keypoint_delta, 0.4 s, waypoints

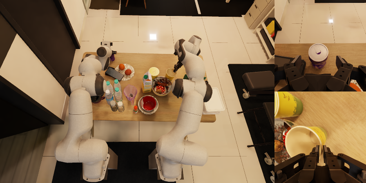R 357 1140 794, -30 92 -25, 71 39 59, 9. L -225 1108 956, 2 76 65, 100 0 -4, 72. Camera 1257, 2 89 45, 100 -2 0

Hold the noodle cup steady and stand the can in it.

R500497500497498497503502503 L499518516496499501505499501
